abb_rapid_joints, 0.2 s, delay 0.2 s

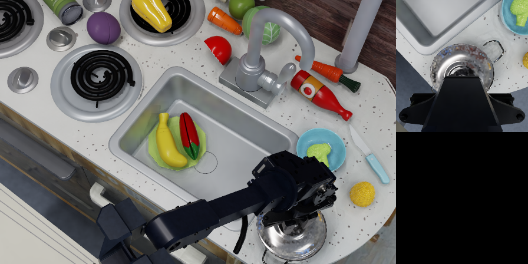R joints -20 10 28 0 53 -74, 270 -101 131, 0 0 -100, 81 -59 0, 19. Camera -22 -142 953, 36 25 -90, 57 -82 0
MoveAbsJ [-19.7,10.2,27.8,0.3,53.0,-73.6], vmax, fine, tool0;
g_MoveTo 18.5;

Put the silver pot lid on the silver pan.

MoveAbsJ [-19.9,10.3,27.9,0.1,52.9,-73.7], vmax, fine, tool0;
g_MoveTo 36.2;
